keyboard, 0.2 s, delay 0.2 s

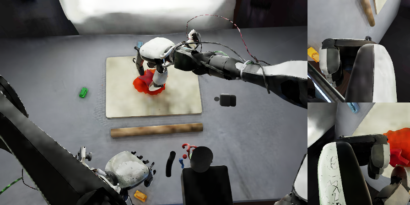R -23 975 579, -65 62 -44, 53 -4 -85, 47, tips 42 111 71, 44 41 75, 27 74 5, 42 71 -8, 54 69 -23. L -38 963 209, 22 95 -22, 50 8 86, 59, tips 0 -112 82, -1 -27 83, 20 -69 19, 39 -66 14, 58 -65 9. Camera 1013, 0 89 45, 100 0 0

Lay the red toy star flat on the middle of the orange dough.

R> f5 x14 L> s1 z6
